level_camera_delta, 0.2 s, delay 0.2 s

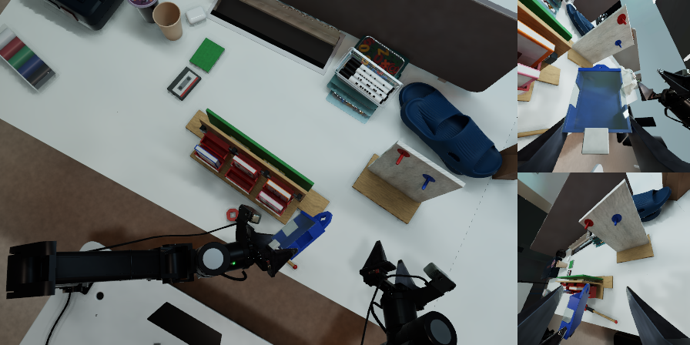R 256 860 9, 5 48 88, 66 64 -39, 87. L 55 948 32, 93 30 22, 36 -85 -38, 74. Camera 1126, 0 98 20, 100 0 0

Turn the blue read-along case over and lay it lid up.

R500504497497498500501 L537530496529491525487
